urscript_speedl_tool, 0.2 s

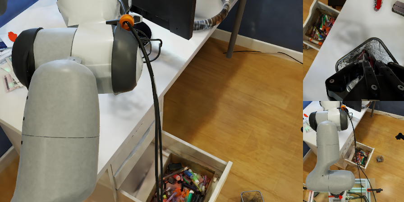R -119 821 762, -4 92 -38, -100 -1 8, 10. Camera 900, 0 78 62, 100 0 0

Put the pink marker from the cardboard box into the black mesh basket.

speedl(in_tool([-0.002, 0.001, -0.001, 0.02, -0.01, 0.01]), a=5)
rq_move(188)
